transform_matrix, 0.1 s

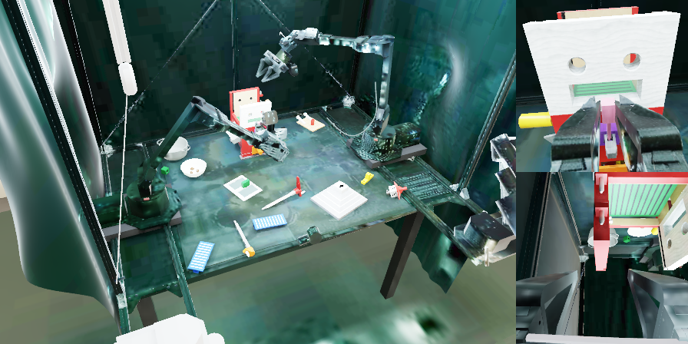R 314 -79 284, 0 71 -71, -100 1 1, 46. L 149 -1 164, 100 -2 0, -2 -100 -2, 11. Camera -1021 484 936, 73 -30 -62, -38 -93 0
right matrix: -0.011 -1.000 0.002 0.314 -0.709 0.009 0.705 -0.079 -0.705 0.006 -0.709 0.284; gripper: 0.046
left matrix: -0.003 -0.024 1.000 0.149 -0.015 -1.000 -0.024 -0.001 1.000 -0.015 0.003 0.164; gripper: 0.011

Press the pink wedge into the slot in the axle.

right matrix: -0.010 -1.000 0.000 0.314 -0.710 0.007 0.704 -0.079 -0.704 0.007 -0.710 0.283
left matrix: -0.001 -0.021 1.000 0.149 -0.006 -1.000 -0.021 -0.002 1.000 -0.006 0.001 0.162; gripper: 0.000
